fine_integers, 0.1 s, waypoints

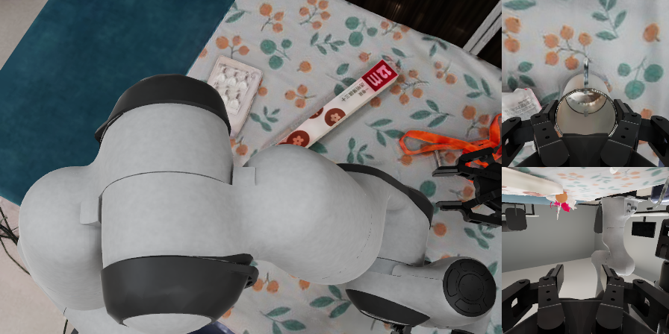R 411 -122 170, -52 85 0, -85 -52 0, 45. L 220 -159 73, -1 -1 -100, -98 -18 2, 64. Camera 55 52 1091, 24 13 -96, 49 -87 0
41064,-12151,17026,-15976,8972,16011,4514,21990,-15931,7292,24014,-19940,-42,6423

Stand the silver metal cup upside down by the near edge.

41067,-12152,17022,-15975,8998,15955,4500,22793,-14296,13905,24541,-19014,1153,2441
